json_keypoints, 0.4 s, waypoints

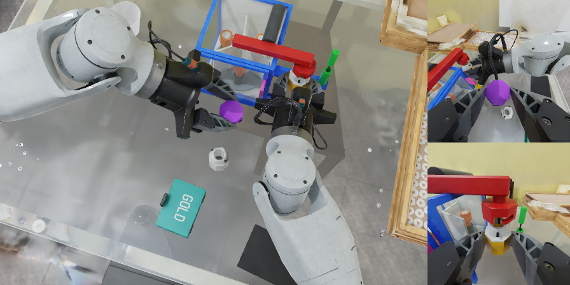R 548 -84 101, 95 8 -31, 8 -100 0, 40. L 404 16 189, 14 -75 -65, -98 -19 0, 40. Camera 123 -42 834, 32 10 -94, 30 -95 0
{"right": {"points": [434.7, -93.3, 138.1, 546.0, -53.9, 101.3, 550.9, -113.7, 101.0]}, "left": {"points": [386.4, 106.0, 266.7, 374.4, 10.4, 189.2, 433.1, 21.9, 189.0]}}

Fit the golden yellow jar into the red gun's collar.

{"right": {"points": [433.6, -83.5, 147.5, 547.8, -74.4, 110.2, 547.5, -94.4, 110.0]}, "left": {"points": [386.2, 105.9, 266.8, 393.9, 14.1, 189.2, 413.5, 18.0, 189.1]}}
